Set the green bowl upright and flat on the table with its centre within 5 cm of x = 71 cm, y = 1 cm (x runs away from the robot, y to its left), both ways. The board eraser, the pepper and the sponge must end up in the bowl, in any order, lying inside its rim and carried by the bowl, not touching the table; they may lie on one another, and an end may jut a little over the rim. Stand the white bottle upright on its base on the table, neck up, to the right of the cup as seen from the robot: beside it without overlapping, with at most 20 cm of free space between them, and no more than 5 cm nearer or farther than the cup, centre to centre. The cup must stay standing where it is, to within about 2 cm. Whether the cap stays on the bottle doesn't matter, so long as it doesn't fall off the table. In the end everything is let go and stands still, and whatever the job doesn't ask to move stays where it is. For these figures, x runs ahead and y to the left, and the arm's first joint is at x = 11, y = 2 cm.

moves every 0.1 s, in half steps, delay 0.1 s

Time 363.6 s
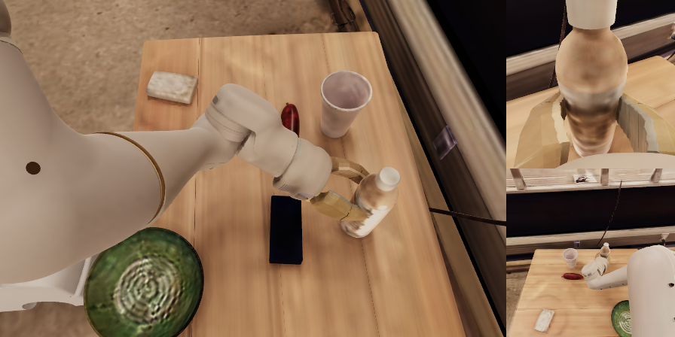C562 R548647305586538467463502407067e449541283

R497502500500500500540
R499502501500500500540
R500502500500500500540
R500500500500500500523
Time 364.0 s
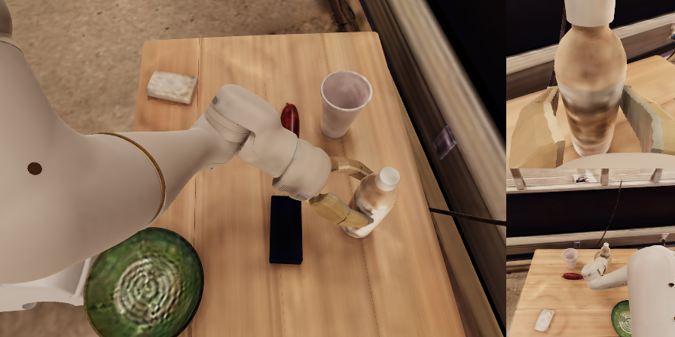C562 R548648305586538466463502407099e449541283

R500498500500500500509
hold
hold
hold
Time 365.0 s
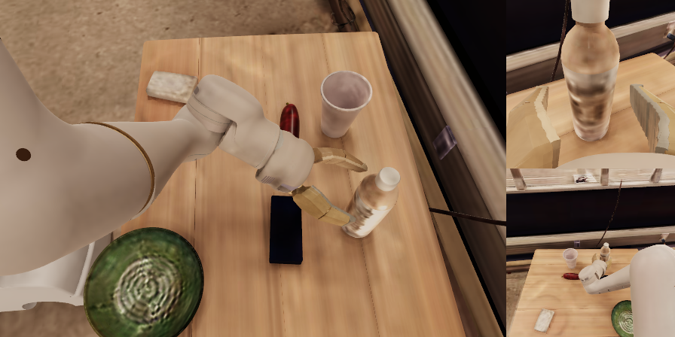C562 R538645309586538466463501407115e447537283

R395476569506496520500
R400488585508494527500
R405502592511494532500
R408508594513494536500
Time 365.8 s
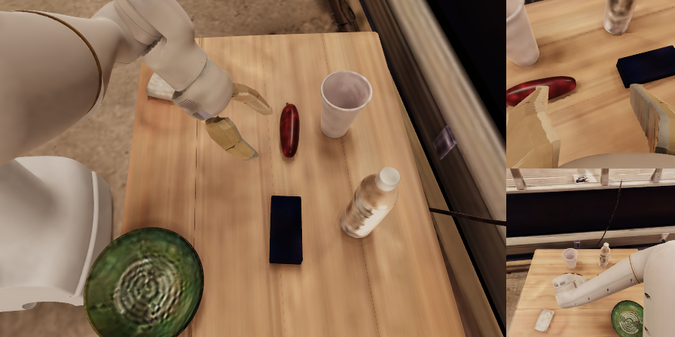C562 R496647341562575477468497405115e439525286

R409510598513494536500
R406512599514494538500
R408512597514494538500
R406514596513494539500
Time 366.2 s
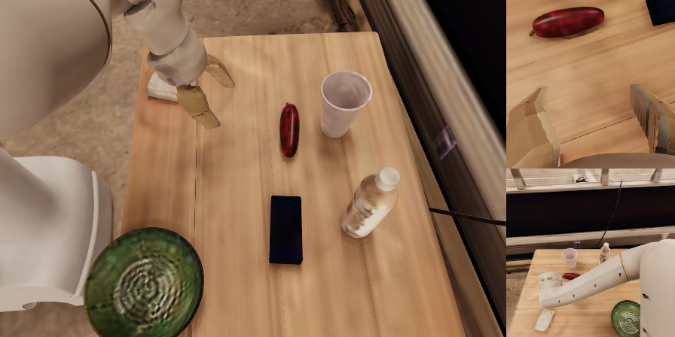C562 R477649360540591486472498404115e440526290

R405516597513494539500
R412520590510494536500
R417524581510496534500
R435528565510496528500
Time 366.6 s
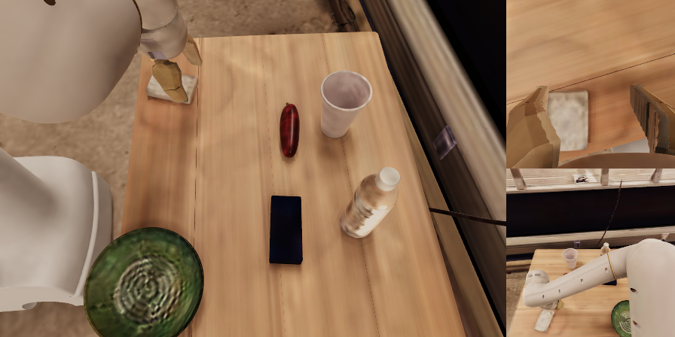C562 R458653378515599495476498403115e446532296

R448532550508496524500
R469530531505498518500
R481528518503498511500
R493516507
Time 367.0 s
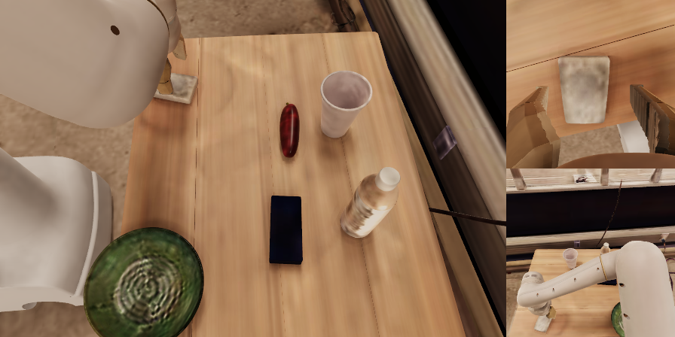C562 R448658386500600500479500402115e451539300

R499508501
hold
hold
R495514509501502501511
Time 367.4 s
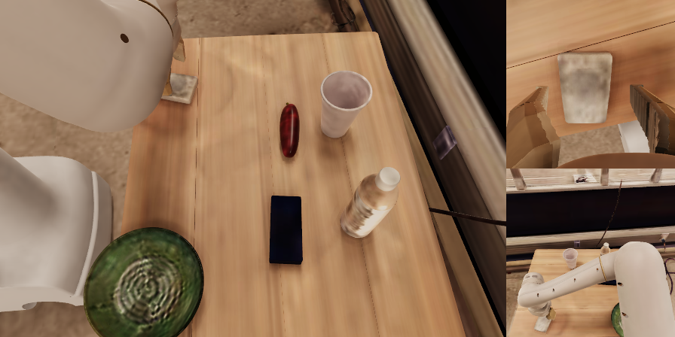C562 R448660387499600500479500402115e452541300

R489528515501502501511
R488544513500500500506
R490554507
R492546500
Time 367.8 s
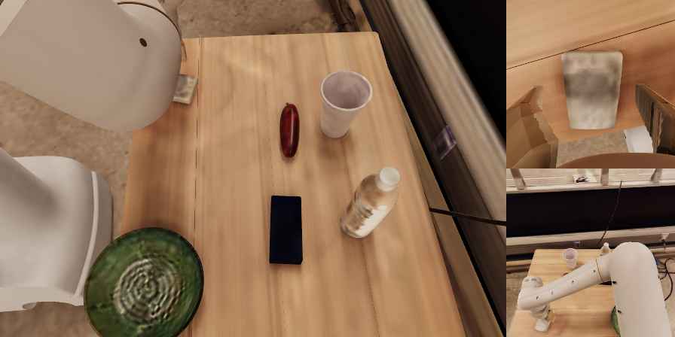C562 R447665389499600501478501402125e454544303

R494534497
R499518499
R499508499
hold
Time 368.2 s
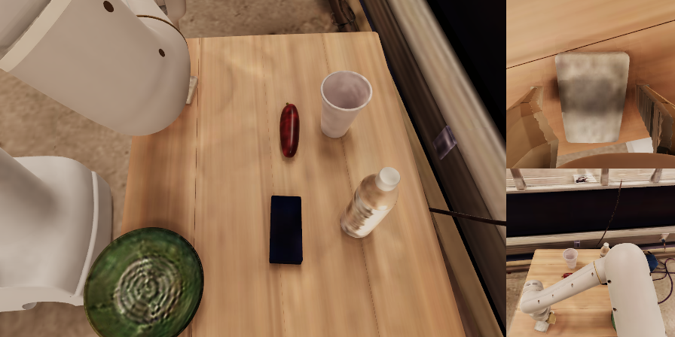C562 R446671389499600500478500402125e456548305

hold
hold
R499500499500500500460
R499500499500500500460
R499500499500500500460
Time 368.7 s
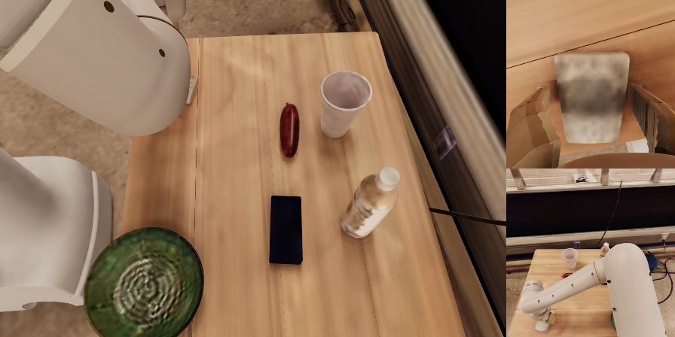C562 R446671389499600500478500402103e456548305

R500500500500500500460
R500500500500500500460
R500500500500500500460
R500500500500500500460
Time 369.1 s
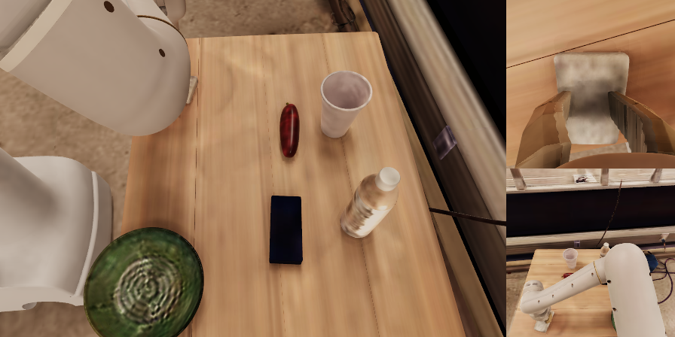C562 R446671389499600500478500402060e456548305

R500500500500500500460
R500500500500500500460
R499482499500502500490
R500466497499504501490
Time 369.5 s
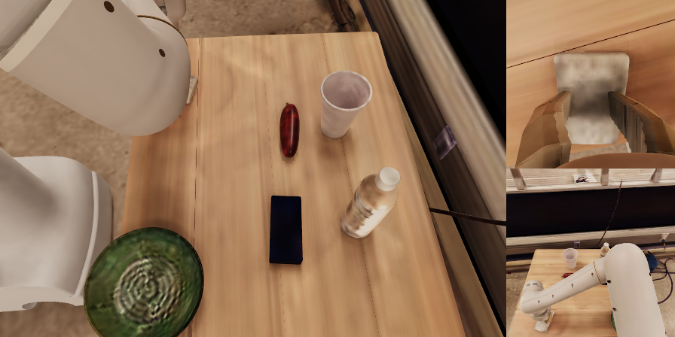C562 R446671389499600500478500402060e456547304

R499434480497512503490
R500412467497518503490
R500414432497528503490
R497426402496534504490
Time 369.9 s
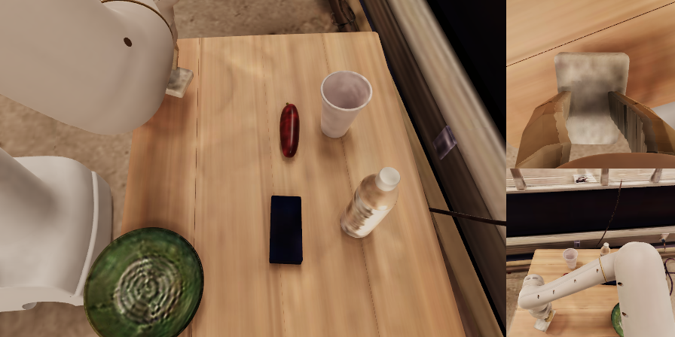C562 R445659384496600499469497405060e450540298

R498452378492538506490
R498472376492538506490
R495488370493538507490
R495492370495538506490
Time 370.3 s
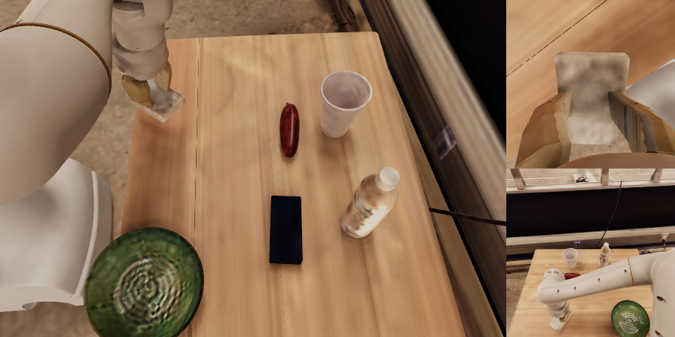C562 R443651361490599495446491416060e437532279

R495496370495538506490
R495496370493538507490
R495498367492540506490
R493498366492540506490
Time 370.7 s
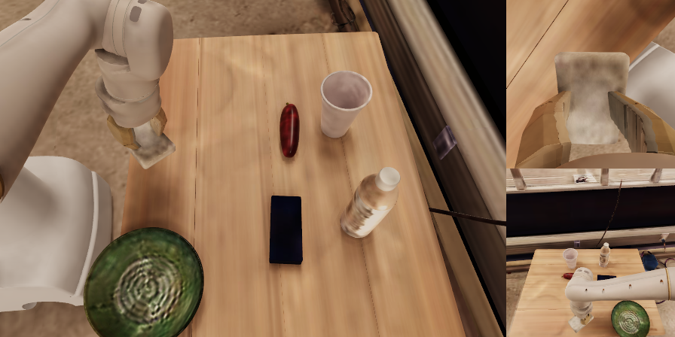C562 R442650336484599495427484434060e422527262

R492498367493538507490
R493498369493538507490
R495498367493540507490
R493498369493540507490
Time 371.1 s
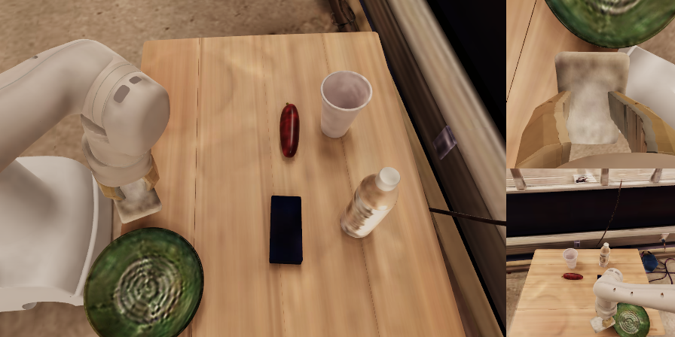C562 R441650310477597495413477456060e406524251

R492506376493538507490
R494514383495538506490
R493530404495532506490
R491542418495528506490
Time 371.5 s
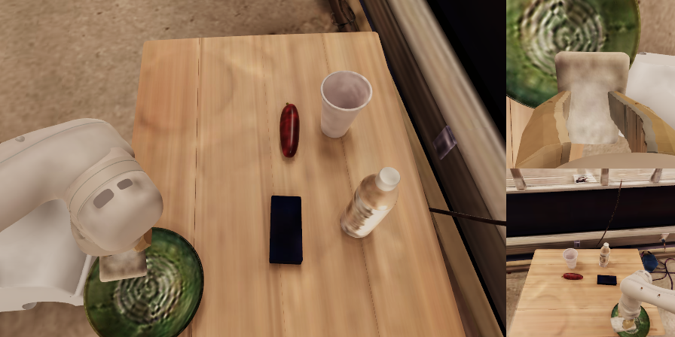C562 R440653286472596497406472481060e396525244

R494550448497518506490
R497552465499514504490
R499542486499508501490
R500530494
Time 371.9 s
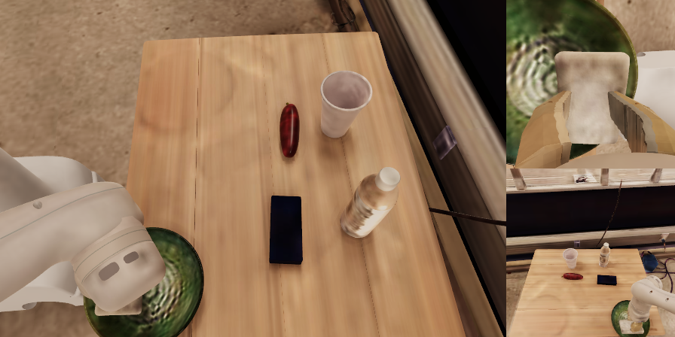C562 R439662276469595499405469493060e396530239

R500514500
R497506500
hold
hold
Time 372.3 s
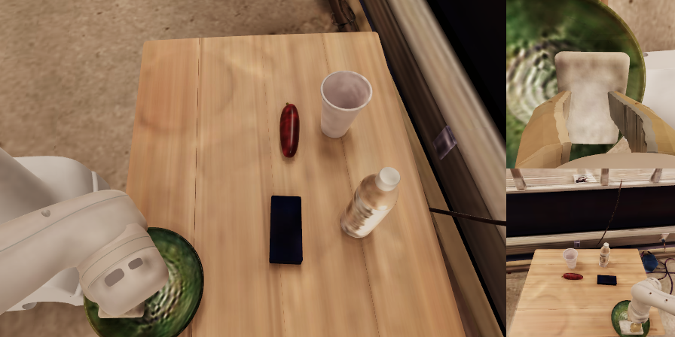C562 R439665276469595499405469494060e397531239

R500500500500502500532
R500500500500502500532
R500500500500500500526
R500500500500500500507
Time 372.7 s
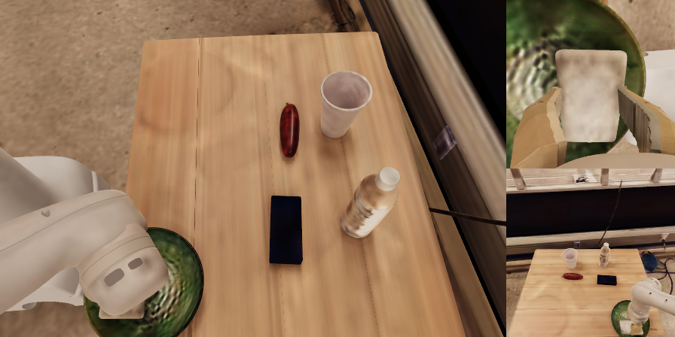C562 R439665276469595499405469495086e397531239

hold
hold
hold
R504484501
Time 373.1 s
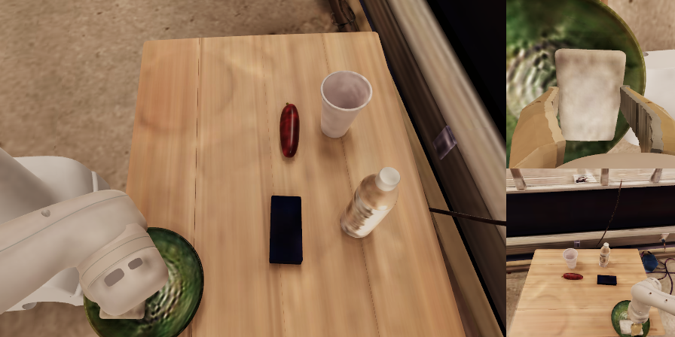C562 R439665276469595499405469495090e397531239

R506468503
R523438513503500497500
R539418525504502496500
R566422550507504493500
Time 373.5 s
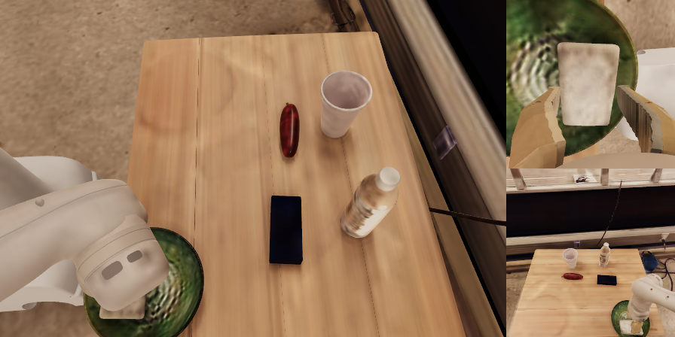C562 R441657278469595500405469494090e396528240

R584438572511504491500
R593468591515504489500
R594490595514504488500
R590506600515504489500
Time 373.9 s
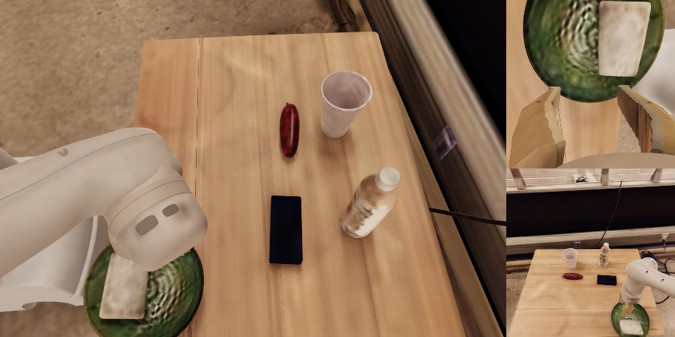C562 R458647291476597508403476497090e401527244

R592508601515504489500
R590510600515504489500
R590510600515504489500
R590512600515504489500
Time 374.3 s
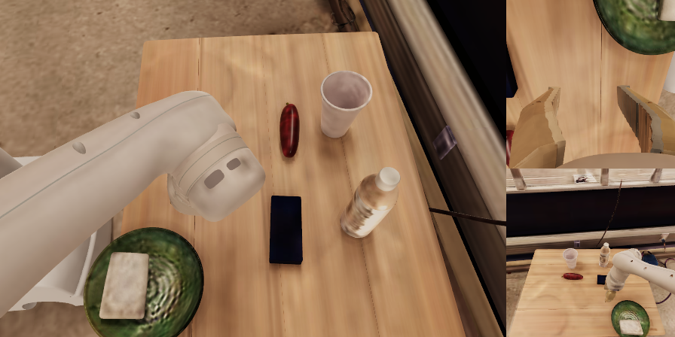C562 R477649311484597519401484498090e415534249

R590512600515506489500
R589512598515506489500
R587514597514504488500
R577518587512504490500
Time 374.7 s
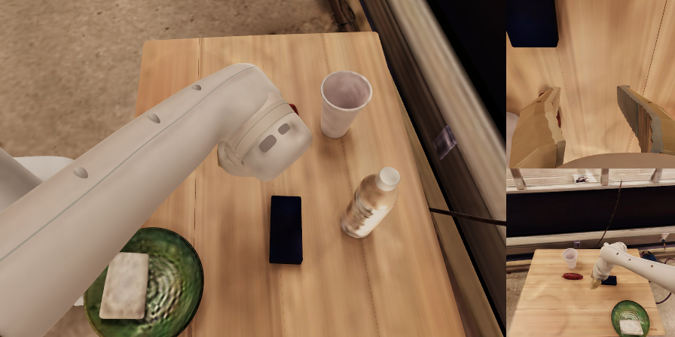C562 R496651331493595530400492501090e428542255

R567520581512504492500
R553524563508504494500
R542528552507502495500
R524526536506502497500
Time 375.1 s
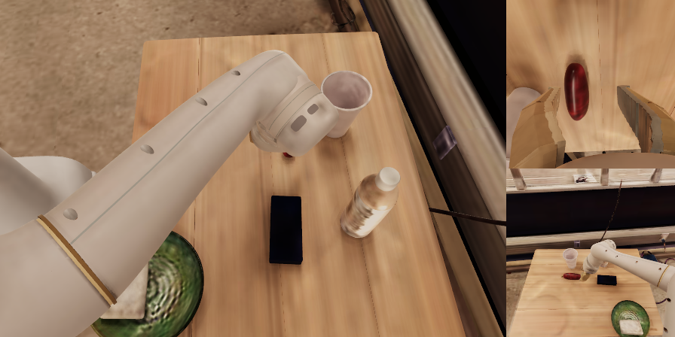C562 R509655345500593537400498504090e438548262

R512524522
R505512510
R503504503
hold
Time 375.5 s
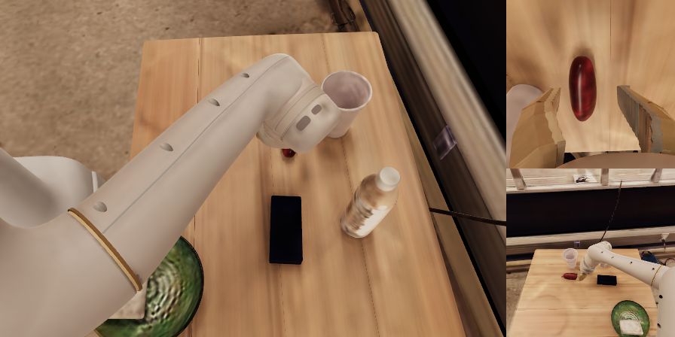C562 R511658349501592538400499505090e441552264

hold
R510510509501500499491
R516524521501500496491
R511542529500498497494
R505550530
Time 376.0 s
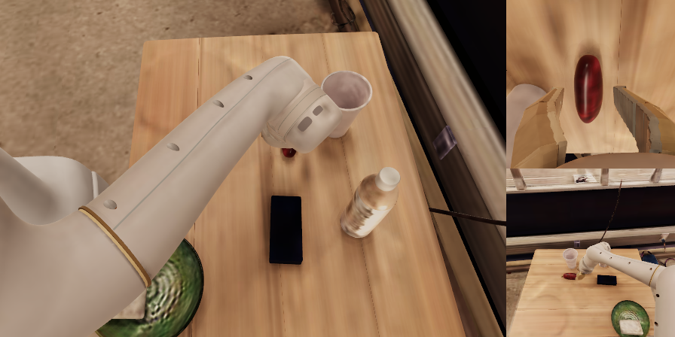C562 R513661352502592539400501505082e443554265

R504542522
R501532514
R502516507
R500506503
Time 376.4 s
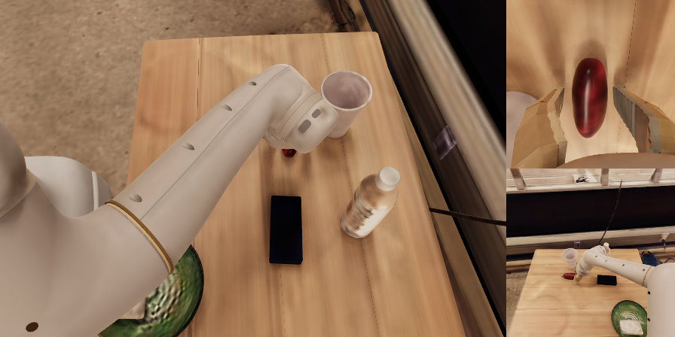C562 R513669356502592539400501504081e447558268

hold
hold
hold
R501498501500500500460
R500498500500500500460
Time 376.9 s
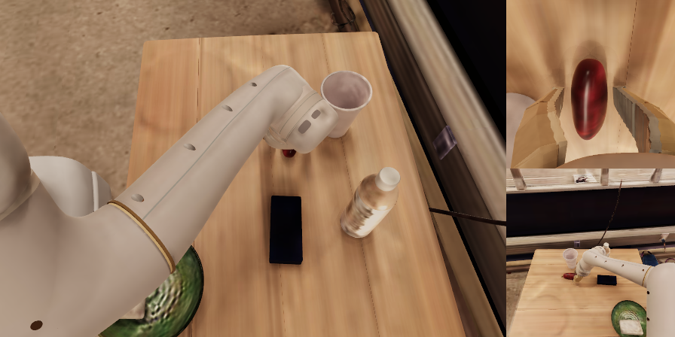C562 R514669356502592539400501504075e447559268

R500500500500500500460
R500500500500500500460
R500500500500500500462
R500500500500500500462
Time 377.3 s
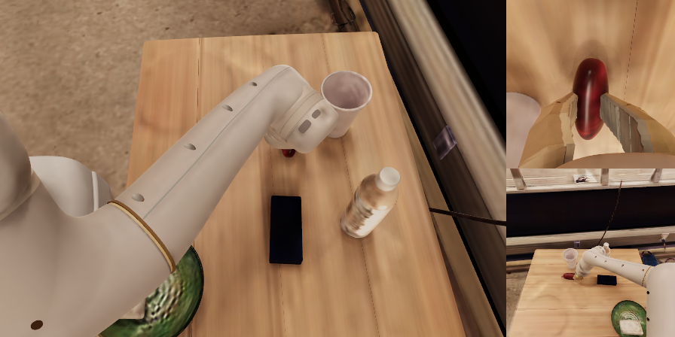C562 R514669356502592539400501504040e447559268

R500500500500500500462
R499482499
R497464497
R487428482
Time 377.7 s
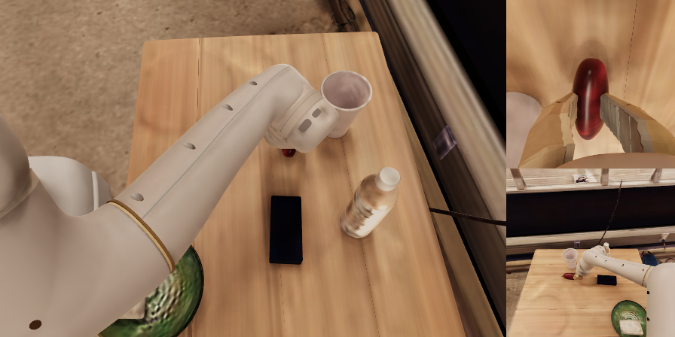C562 R514668356502592538400501504040e446557268

R476406467
R459410432500498497490
R441426408
R429454385500498497490
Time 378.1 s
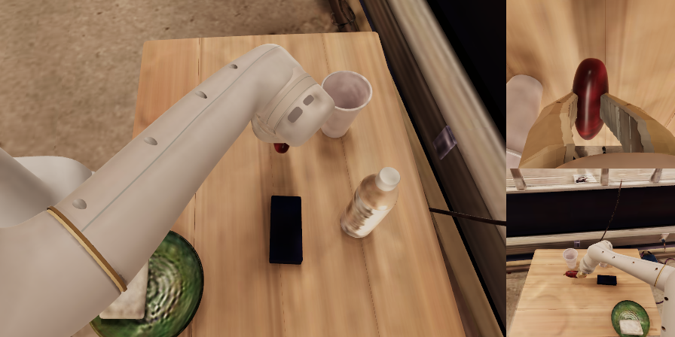C562 R507653347502592539400501502040e436548261

R426472383500496497490
R423488380500498497490
R424492381500498497490
R423494380500498497490
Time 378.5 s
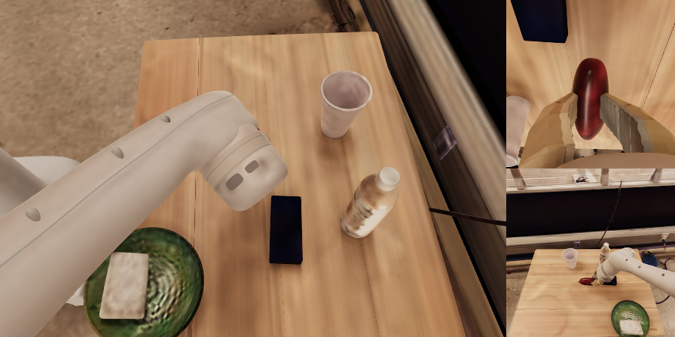C562 R492648324503592538400503499040e416541246

R422494381500498497490
R422496381500500497490
R422496381501500499490
R423504386501498499490
